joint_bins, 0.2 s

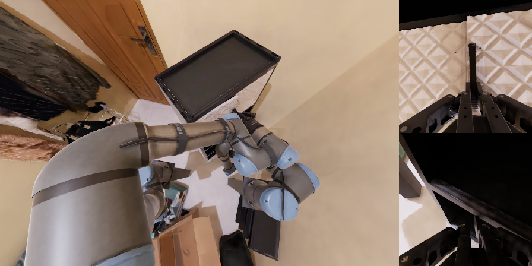R joints -46 -214 -85 67 115 -27, 293 -51 305, 11 68 -72, 98 -20 -4, 11. L joints -148 -109 -107 -60 153 82, 378 -100 1063, 73 52 -44, -58 81 0, 12. Camera 71 -20 1598, 31 15 -94, 18 -98 -10

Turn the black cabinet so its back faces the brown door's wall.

131 128 127 129 125 130 30 128 129 126 131 129 130 0
